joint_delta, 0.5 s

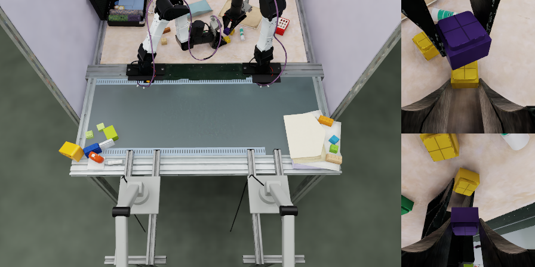R joints 30 93 67 -66 -4 74, 205 -133 83, -7 6 -100, -70 -71 1, 32. L joints -63 121 33 77 7 2, 193 -112 15, 34 -92 -19, -94 -35 0, 32. Camera -1045 17 1318, 45 0 -89, -1 -100 -1

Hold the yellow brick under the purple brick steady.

R499521430593501503488 L500498500497500500488
